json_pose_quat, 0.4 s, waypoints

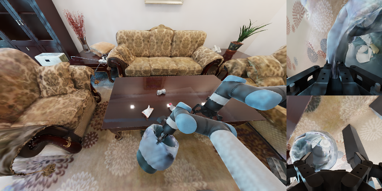R 442 27 785, -31 36 -88, -76 -65 1, 85. L 359 294 677, -41 48 -77, 49 -60 -63, 6. Camera 208 405 1285, 69 -4 -72, -5 -100 1
{"right": {"position": [0.442, 0.027, 0.785], "rotation": [0.099, -0.879, 0.409, 0.224], "gripper": 0.085}, "left": {"position": [0.359, 0.294, 0.677], "rotation": [0.315, -0.886, -0.321, 0.116], "gripper": 0.006}}

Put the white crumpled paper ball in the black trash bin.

{"right": {"position": [0.436, -0.064, 0.850], "rotation": [0.050, -0.900, 0.418, 0.115]}, "left": {"position": [0.359, 0.294, 0.676], "rotation": [0.316, -0.885, -0.320, 0.116], "gripper": 0.000}}
